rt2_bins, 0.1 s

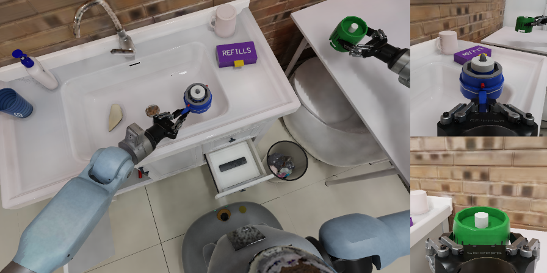R 582 -600 676, 93 27 -26, 28 -96 -1, 93. L 511 25 639, 45 -78 -43, -86 -50 0, 14. Camera 201 73 1339, 28 -10 -95, -34 -94 0

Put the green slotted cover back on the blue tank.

0 127 142 138 128 128 134 83 128 128 128 128 128 128 255
